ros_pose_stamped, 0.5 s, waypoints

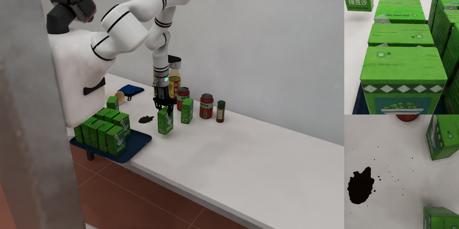R 338 -156 123, 13 0 -99, -4 -100 0, 34. L 195 148 14, 0 -72 -69, -100 1 0, 0. Camera -659 -744 788, 75 42 -51, 49 -87 0
right_pose: {position: {x: 0.3383, y: -0.1556, z: 0.1233}, orientation: {x: -0.998, y: 0.019, z: -0.067, w: 0.001}}
right_gripper: {position: 0.0337}
left_pose: {position: {x: 0.1953, y: 0.1478, z: 0.0143}, orientation: {x: 0.648, y: -0.654, z: 0.276, w: 0.277}}
left_gripper: {position: 0.0000}

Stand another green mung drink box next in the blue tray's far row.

right_pose: {position: {x: 0.2685, y: -0.0950, z: 0.1230}, orientation: {x: -0.998, y: 0.002, z: -0.065, w: 0.027}}
right_gripper: {position: 0.0000}
left_pose: {position: {x: 0.1955, y: 0.1477, z: 0.0143}, orientation: {x: 0.648, y: -0.654, z: 0.276, w: 0.277}}
